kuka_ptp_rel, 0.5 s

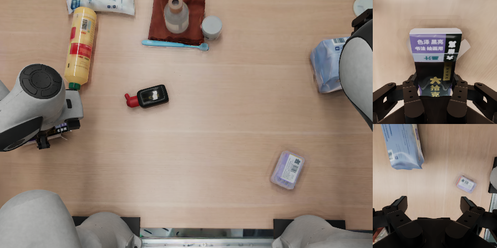R joints 0 -40 0 -153 1 113 44, 335 -244 308, 0 1 -100, -100 -2 0, 85. L joints -67 -43 102 -161 97 117 -18, 275 428 24, -10 39 -91, -97 -25 0, 48. Camera 121 37 900, 19 2 -98, 1 -100 -1

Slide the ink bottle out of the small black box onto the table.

L: PTP_REL {A1 0.75, A2 0.18, A3 -1.11, A4 -0.33, A5 -0.52, A6 -0.07, A7 0.55}
L: GRIP(69.7)
